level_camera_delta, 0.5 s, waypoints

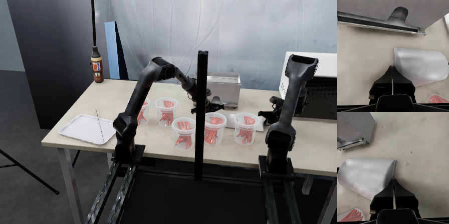R 478 818 1247, -30 77 56, 93 36 2, 0. L 218 810 1304, 39 82 42, 92 -31 -25, 0. Camera 836, 0 52 86, 100 0 0

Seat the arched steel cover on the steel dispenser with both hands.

R468497498502491507500 L531491482500507492500
